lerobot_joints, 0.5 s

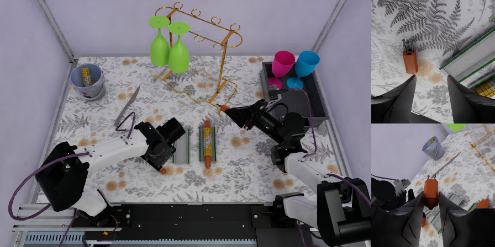R joints 9 67 21 53 -40 46, 294 -128 228, 65 75 9, 61 -45 -65, 20. L joints -50 86 56 -53 -14 -100, 190 98 57, 28 8 -96, 76 -63 17, 45. Camera -173 11 945, 50 1 -86, 1 -100 -1
{"right_j1.pos": 9.2, "right_j2.pos": 66.6, "right_j3.pos": 20.7, "right_j4.pos": 53.0, "right_j5.pos": -39.9, "right_j6.pos": 45.8, "right_grip.pos": 22, "left_j1.pos": -49.7, "left_j2.pos": 85.8, "left_j3.pos": 55.8, "left_j4.pos": -52.6, "left_j5.pos": -14.4, "left_j6.pos": -99.9, "left_grip.pos": 50}

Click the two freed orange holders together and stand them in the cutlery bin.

{"right_j1.pos": 9.2, "right_j2.pos": 66.6, "right_j3.pos": 20.7, "right_j4.pos": 53.0, "right_j5.pos": -39.9, "right_j6.pos": 45.8, "right_grip.pos": 0, "left_j1.pos": -49.8, "left_j2.pos": 86.9, "left_j3.pos": 54.2, "left_j4.pos": -53.7, "left_j5.pos": -13.6, "left_j6.pos": -99.7, "left_grip.pos": 50}
